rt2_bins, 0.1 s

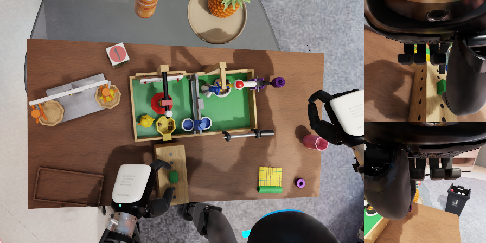R 335 -261 306, 39 12 -91, -88 -24 -41, 0, tips -29 -91 196, -27 -105 209, -11 -72 124, 12 -75 124, 33 -86 130. L 139 78 253, 8 -70 -71, 99 12 -1, 45, tips 3 73 201, 4 135 209, 10 76 122, 32 81 120, 54 87 122. Camera 314 189 1016, -4 -18 -98, 3 -98 18

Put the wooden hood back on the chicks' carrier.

0 128 128 128 128 128 128 255 128 128 128 128 128 128 128 128 128 128 128 128 128 128 128 128 125 125 128 128 129 126 128 128 128 128 128 128 128 128 128 128 128 128 128 128 128
